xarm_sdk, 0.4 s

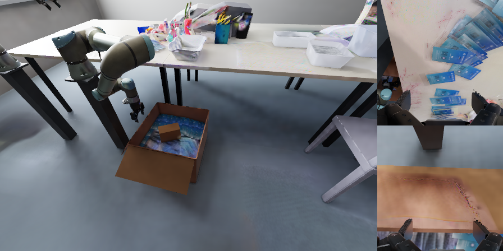R 19 -576 -344, 0 -1 -100, 100 -7 0, 87. L 416 94 274, 3 -57 -82, 100 6 0, 88. Camera -739 -1131 450, 68 15 -72, 20 -98 -2
right.set_servo_cartesian([18.7, -576.0, -343.9, -179.8, 0.5, 86.1])
right.set_gripper_position(845)
left.set_servo_cartesian([416.0, 93.5, 274.3, -179.8, 35.1, 93.5])
left.set_gripper_position(850)

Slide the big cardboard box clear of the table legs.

right.set_servo_cartesian([18.6, -574.1, -367.8, -179.9, 0.5, 86.1])
right.set_gripper_position(850)
left.set_servo_cartesian([415.8, 93.6, 274.1, -179.8, 35.2, 93.5])
left.set_gripper_position(847)
